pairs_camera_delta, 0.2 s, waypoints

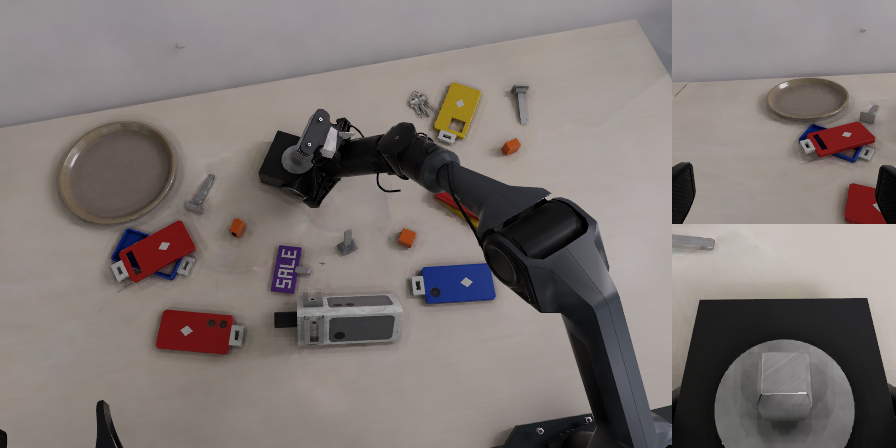R -64 -103 847, -72 1 69, 33 -87 36, 90. L -309 222 528, -28 -77 57, 96 -21 19, 100. Camera 764, 0 -38 -92

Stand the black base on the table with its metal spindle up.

R: rotation rx=+0.0 ry=+0.0 rz=+0.0 grip=+10
